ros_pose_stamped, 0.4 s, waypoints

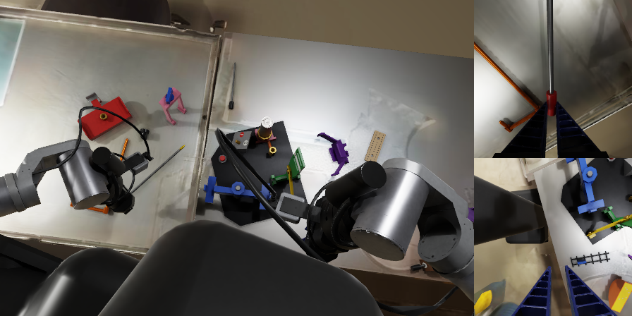R 213 -122 245, -17 23 -96, 98 0 -18, 22. L 153 321 46, 0 -2 -100, -42 -91 2, 14. Camera 140 -1 973, 23 9 -97, 35 -94 0
right_pose: {position: {x: 0.2135, y: -0.1224, z: 0.2446}, orientation: {x: -0.705, y: -0.693, z: -0.020, w: 0.146}}
right_gripper: {position: 0.0218}
left_pose: {position: {x: 0.1529, y: 0.3213, z: 0.0460}, orientation: {x: 0.976, y: -0.217, z: 0.001, w: 0.009}}
left_gripper: {position: 0.0138}

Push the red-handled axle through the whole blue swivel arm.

right_pose: {position: {x: 0.2263, y: -0.2137, z: 0.2846}, orientation: {x: -0.773, y: -0.621, z: -0.077, w: 0.107}}
right_gripper: {position: 0.0212}
left_pose: {position: {x: 0.1775, y: 0.3412, z: 0.0760}, orientation: {x: 0.897, y: -0.442, z: 0.003, w: 0.005}}
left_gripper: {position: 0.0000}
